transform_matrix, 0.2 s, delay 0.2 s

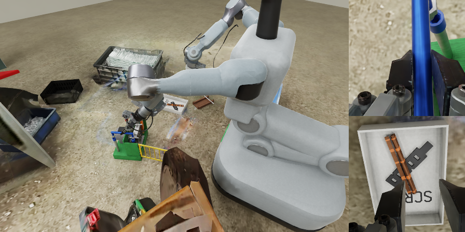R 432 -264 239, 17 2 -99, -11 99 0, 28. L 567 312 246, 53 48 -70, 38 -87 -31, 14. Camera -36 773 1090, 34 -62 -71, -88 -48 0
right matrix: -0.980 -0.107 0.165 0.432 -0.106 0.994 0.017 -0.264 -0.166 -0.001 -0.986 0.239; gripper: 0.028
left matrix: 0.760 0.375 0.530 0.567 0.098 -0.873 0.477 0.312 0.642 -0.310 -0.701 0.246; gripper: 0.014

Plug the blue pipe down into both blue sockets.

right matrix: -0.980 -0.108 0.165 0.432 -0.107 0.994 0.017 -0.264 -0.166 -0.001 -0.986 0.238
left matrix: 0.758 0.374 0.535 0.569 0.095 -0.874 0.476 0.311 0.645 -0.310 -0.698 0.242; gripper: 0.000
